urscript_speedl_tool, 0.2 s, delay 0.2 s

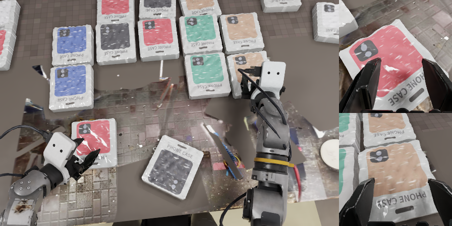R 228 622 348, 7 52 85, 100 1 -9, 62. L -192 625 163, 45 57 69, 85 -2 -53, 45. Camera 680, 0 93 37, 100 0 0

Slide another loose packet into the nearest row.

speedl(in_tool([0.000, 0.000, 0.000, 0.00, 0.00, 0.00]), a=5) # right
rq_move(54) # right
speedl(in_tool([-0.056, 0.000, 0.032, 0.00, 0.00, 0.00]), a=5) # left
rq_move(57) # left
